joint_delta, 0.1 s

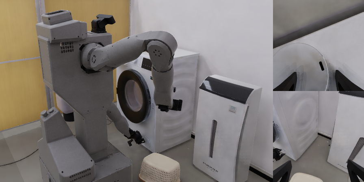R joints 13 -113 41 129 -76 37 -9, 406 -365 664, 82 46 -35, 49 -87 0, 85. L joints 28 11 -87 -25 -120 13 27, 565 150 103, 78 8 -62, 18 92 35, 57. Camera -671 -1415 1294, 56 75 -34, 80 -60 0

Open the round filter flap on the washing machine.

R500500500500500500500501 L503477497516498502494501
